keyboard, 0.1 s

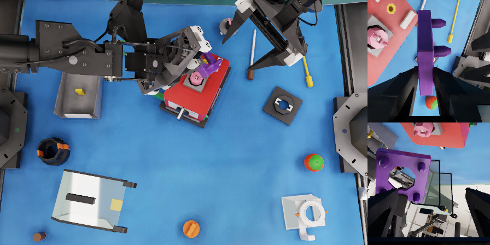R 116 576 270, -61 73 -31, 70 31 -64, 67. L 31 579 250, 60 73 33, 67 -68 31, 13. Camera 790, 1 97 22, 100 -1 0

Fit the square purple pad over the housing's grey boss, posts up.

R> a1 w2 k1 e1 L> x13
